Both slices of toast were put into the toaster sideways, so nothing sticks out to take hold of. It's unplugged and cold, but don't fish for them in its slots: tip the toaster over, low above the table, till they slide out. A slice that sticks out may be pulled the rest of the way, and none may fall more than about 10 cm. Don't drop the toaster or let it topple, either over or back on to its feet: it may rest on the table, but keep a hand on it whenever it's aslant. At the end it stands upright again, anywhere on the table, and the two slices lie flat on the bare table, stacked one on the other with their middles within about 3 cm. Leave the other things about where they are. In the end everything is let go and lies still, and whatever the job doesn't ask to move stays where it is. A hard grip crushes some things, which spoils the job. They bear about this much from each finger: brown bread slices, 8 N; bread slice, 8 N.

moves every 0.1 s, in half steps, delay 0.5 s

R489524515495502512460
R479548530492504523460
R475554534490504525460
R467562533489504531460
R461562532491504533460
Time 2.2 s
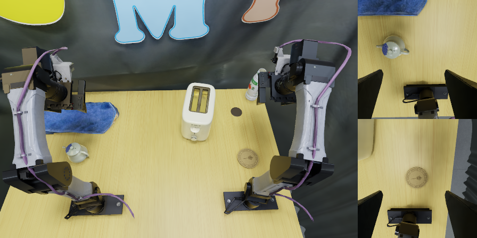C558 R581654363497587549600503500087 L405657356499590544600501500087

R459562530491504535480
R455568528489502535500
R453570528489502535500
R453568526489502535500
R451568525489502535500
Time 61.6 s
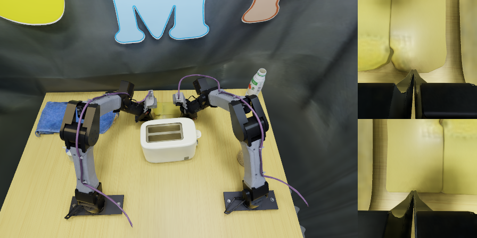C558 R500723387421561493492502600000 L468723386579561506508498400000

R528514503 L474510497502502498500
R522526496 L480512504504504498500
R515536489 L486520503504504498500
R512534483 L490520499
R504534482492500499500 L498520500500502500500
R498532482492498499500 L506514503
R494530481492498497500 L508512503500502498500
R492524481492498497500 L508510501
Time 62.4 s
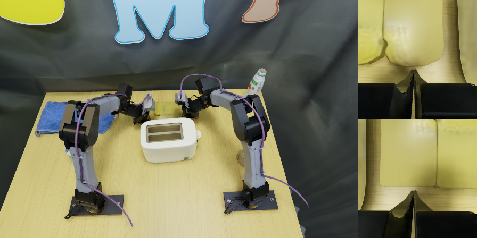C558 R502723390421561495494499600000 L466725385579561504507498400000

R487518485 L512510499
R489514487 L512504499
R487512489 L514504499
R485510490 L516504500
R487510491 L514504499
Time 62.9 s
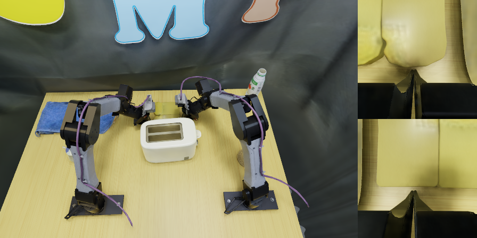C558 R502726390421561495493499600000 L466728385579561505506500400000

R489510489 L510504499
R491508489 L508504499
R491508489 L506504499
R491508489 L508502499
R491508489 L508502499
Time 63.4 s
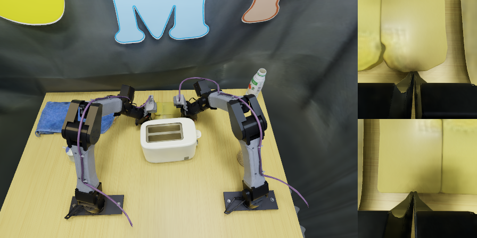C558 R500727389421561494492500600000 L468728385579561504505500400000

R493508489 L506502499
R493508489 L506500501
R493506489 L506500501
R495506491 L506498501
R495504491 L506498501
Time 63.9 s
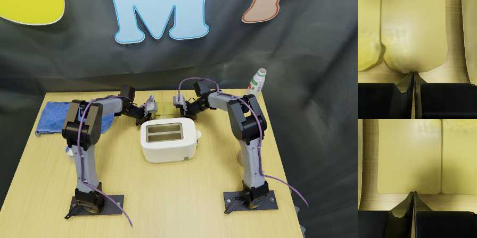C558 R500728389421561494493500600000 L468729385579561504506500400000

R495504491 L506498501
R495502491 L506498501
R495502491 L506498501
R493490491 L506486501
R493478491 L506474501
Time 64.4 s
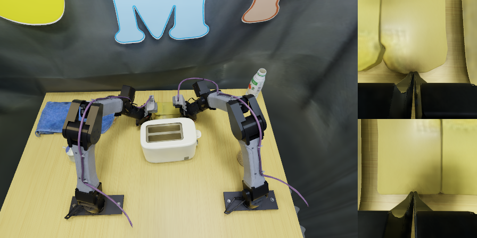C558 R500728389422562495494501600000 L468729385579561504506499400000

R491466491 L508462503
R491454493 L510450505
R490444499 L509440509506500497500
R491432507506498505500 L511428515509498495500
R490428515509500507500 L510426521511492495500
R490428523511502509500 L509424529515486493500
R489430527511508509500 L509426531515484493500
R489430529511514509500 L508434525513486491500
R489430529513518511500 L508446517509488493500
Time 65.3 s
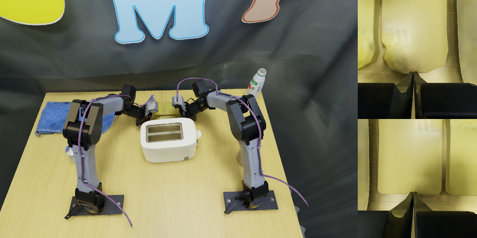C558 R500728386423563491494506600000 L468728383577563501507493400000

R490430525511520511500 L507454511505488492500
R490434515507520511500 L509458507503490490500
R491440513505520511500 L509460507505490490500
R490442519503518508500 L509460515505494492500
R490444525503514508500 L506460523503498492500
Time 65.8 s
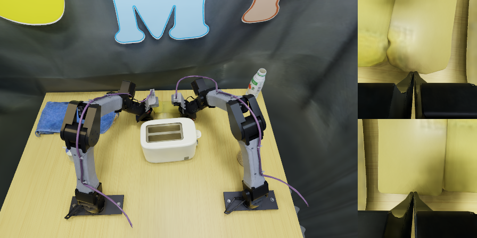C558 R500726389424565496499505600000 L468724388576564511516497401000

R488444541505508509500 L506460541505500492500
R488444561509504509500 L506462561509502493500
R487452569509500511500 L504476563507502493500
R488468559505498511500 L507482553505504492500
R490472543505496511500 L508484539505506492500
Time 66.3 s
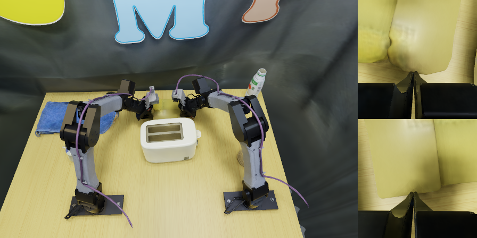C558 R500725393424565507513504599000 L468723391575564516524497403000

R489476535505494511500 L507484531507506491500
R489480527505494511500 L507486527507506491500
R490482525505494511500 L508486523505508490500
R492484519505494509500 L508486519505508490500
R493486513505494509500 L511488511507508491500
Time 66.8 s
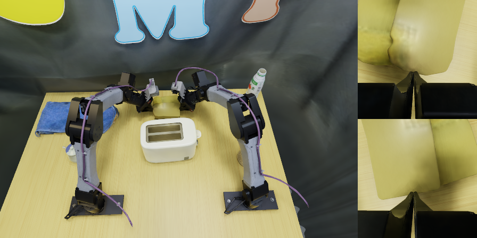C558 R499722403425565512518503598000 L467721402574565518526497403000

R493492507505494509500 L511490507507508491500
R493494507505494509500 L510494505505506490500
R493498505503494508500 L510496503505506490500
R494496499501492506500 L510494501505506490500
R494494497501492506500 L510492499503506492500
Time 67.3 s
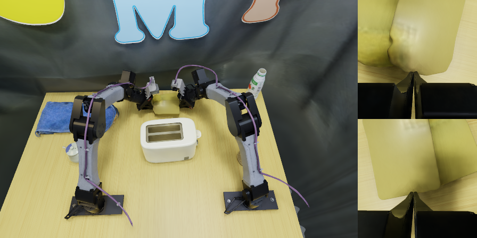C558 R499723407425564513519503598000 L467724406574565518526497403000

R492490497501492506500 L511492495501506492500
R492486499501494508500 L511492495501506492500
R492486499501494508500 L511492495501506492500
R494486499501494508500 L511492495501506492500
R492486497501494508500 L511490495501506492500
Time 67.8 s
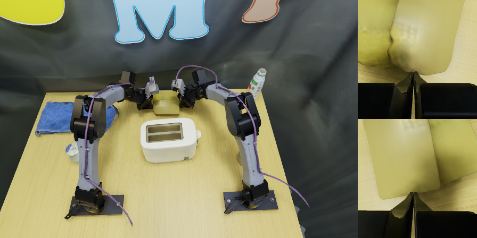C558 R499725409424564514519502598000 L467724407574564519526499403000

R494486497501494508500 L511490495503506492500
R492476497501494506500 L511480495503506492500
R492466497501494508500 L509470495501506492500
R492456499501494508500 L509462495501506492500
R492446501503494508500 L510450499503506492500
R491436507505494509500 L510442503507506493500
R491432509507494509500 L507436507509506493500
R491426511509496509500 L507430509511506491500
R491424509511496509500 L509424511513506491500
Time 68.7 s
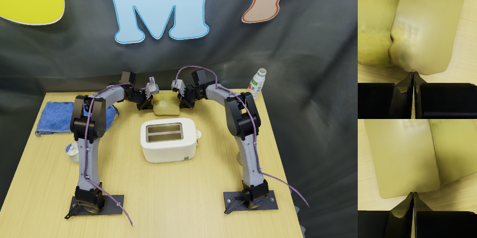C558 R499725408424564513519502598000 L467725407574564519526498403000

R491428509511496509500 L509430511515506491500
R491432509511496509500 L509434511515506491500
R491432509511496509500 L507438509515504491500
R491434509513496509500 L507438511515504491500
R491434509513496509500 L507438509515504491500
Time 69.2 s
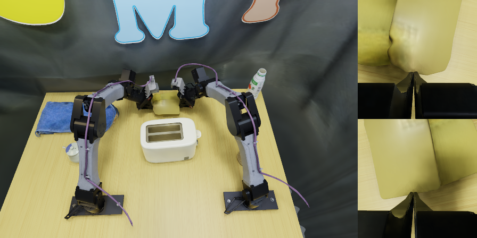C558 R499722407425565510518506598000 L467722405574565515525493403000

R491436509513496509500 L507438509515504491500
R491438509511496509500 L507442509513504491500
R493450507509496507500 L507456507511504493500
R494464503507496507500 L510472503507506493500
R494470501505496507500 L510476501505506492500
